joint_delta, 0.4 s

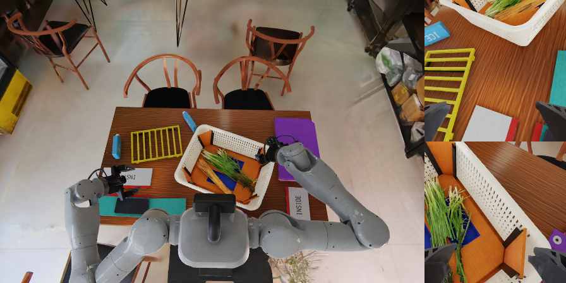R joints -139 -2 144 -134 102 56 -14, 379 -216 241, 50 32 -81, 55 -83 1, 71. L joints 150 -46 -160 -121 -21 1 -79, 248 368 205, 47 -52 -71, -88 -36 -32, 79. Camera -129 -13 1305, 46 3 -89, 4 -100 -2

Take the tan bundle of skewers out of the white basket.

R434883494559835362282492 L565610537492579299513500
